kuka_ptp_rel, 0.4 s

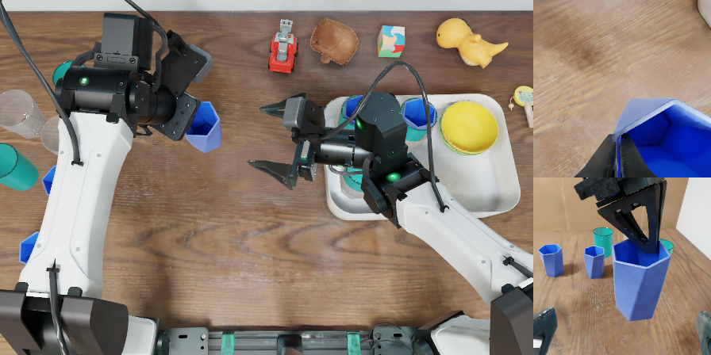R joints 27 88 51 22 -51 -14, 317 52 268, 21 96 -17, 98 -21 5, 87. L joints -6 93 93 -65 14 26, 372 176 254, 38 -27 -88, -56 -83 1, 5. Camera 35 51 906, 32 -1 -95, -1 -100 1

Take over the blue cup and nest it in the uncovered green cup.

R: PTP_REL {A1 1.16, A2 1.45, A3 2.69, A4 -1.70, A5 -0.08, A6 -0.62}
R: GRIP(87.3)
L: PTP_REL {A1 -1.05, A2 -1.18, A3 -0.43, A4 -1.38, A5 0.28, A6 1.11}
L: GRIP(0.0)
